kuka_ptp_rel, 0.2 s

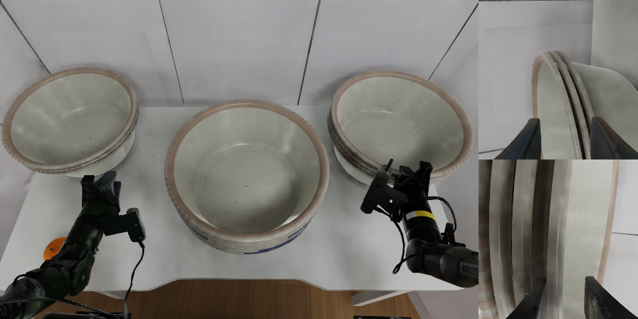R joints -12 87 -12 0 -49 -89, 338 -368 180, 91 -20 -36, 35 -8 93, 19. L joints -3 69 -4 0 -46 90, 296 295 200, 96 0 -29, -29 0 -96, 30. Camera -5 -2 804, 51 2 -86, 2 -100 -1

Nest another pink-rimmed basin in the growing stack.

R: PTP_REL {A1 0.05, A2 0.06, A3 0.11, A4 0.08, A5 -0.20, A6 -0.03}
R: GRIP(0.0)
L: PTP_REL {A1 3.92, A2 4.77, A3 0.19, A4 -0.65, A5 -5.55, A6 0.25}
L: GRIP(29.7)
